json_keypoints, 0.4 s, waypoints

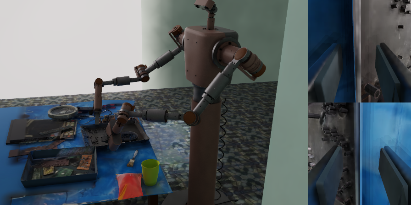R 619 -269 36, 21 63 -75, -4 -76 -65, 30. L 613 36 36, 14 -64 -75, -4 -77 64, 27. Camera 932 1683 888, -32 -88 -34, -94 34 0
{"right": {"points": [593.8, -344.9, 125.6, 619.6, -250.0, 52.3, 617.6, -288.2, 19.5]}, "left": {"points": [596.2, 112.5, 126.6, 611.9, 17.6, 51.1, 613.7, 53.6, 20.9]}}

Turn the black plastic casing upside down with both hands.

{"right": {"points": [596.3, -336.6, 115.9, 621.3, -242.8, 41.3, 619.6, -279.6, 10.1]}, "left": {"points": [597.5, 105.0, 116.4, 613.0, 11.1, 40.0, 614.8, 45.3, 11.3]}}
